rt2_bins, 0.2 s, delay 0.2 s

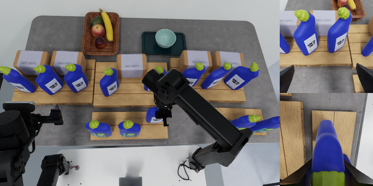R 209 -123 204, -1 -3 -100, -100 -2 1, 35. L 197 300 293, 78 -1 -62, -1 -100 -1, 87. Camera -7 8 932, 37 -7 -93, -4 -100 6

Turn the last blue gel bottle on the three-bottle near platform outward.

0 124 128 131 128 128 181 255 128 128 128 128 128 128 0
